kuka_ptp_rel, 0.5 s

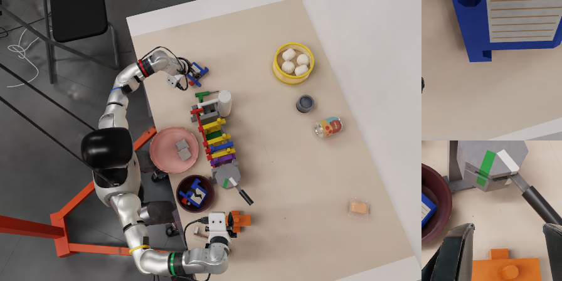R joints -86 -96 63 24 61 6 88, 294 -227 257, 32 71 -62, 95 -24 20, 35. L joints -38 74 -12 30 83 -61 -31, 322 397 65, 48 29 -83, -50 86 1, 82. Camera 224 -340 1413, 7 29 -95, 97 -24 0

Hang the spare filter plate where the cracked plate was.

R: GRIP(35.7)
L: PTP_REL {A1 -5.05, A2 -5.33, A3 -6.88, A4 11.95, A5 12.21, A6 6.53, A7 12.93}
L: GRIP(83.2)
